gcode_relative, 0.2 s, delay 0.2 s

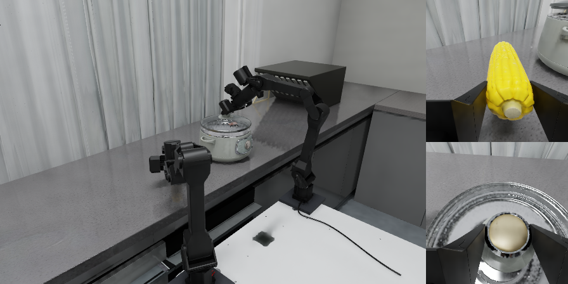R 400 -268 212, 74 6 -67, 8 -100 0, 42. L 395 49 88, 75 -62 -23, -64 -77 0, 39. Camera -465 751 638, 62 -67 -40, -73 -68 0

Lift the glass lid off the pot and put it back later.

T1 G91 G1 X-0.1 Y0.0 Z1.3 A0.0 B0.0 C0.0 S0.0
T2 G91 G1 X0.2 Y-0.1 Z4.9 A0.0 B0.0 C0.0 S0.0
